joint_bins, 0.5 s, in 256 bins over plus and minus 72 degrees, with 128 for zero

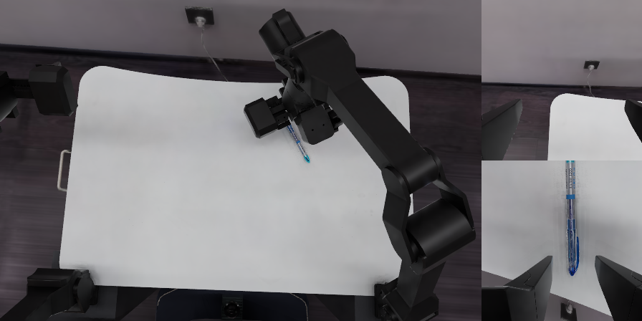R joints 30 123 105 -72 0 -177, 358 -98 68, 0 0 -100, -46 89 0, 35. L joints 0 72 78 -49 -1 1, 352 312 261, 73 1 -68, 0 -100 -1, 86. Camera 148 -6 751, 16 1 -99, 4 -100 0

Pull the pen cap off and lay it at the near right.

128 136 122 143 128 127 101 128 128 128 128 128 128 255
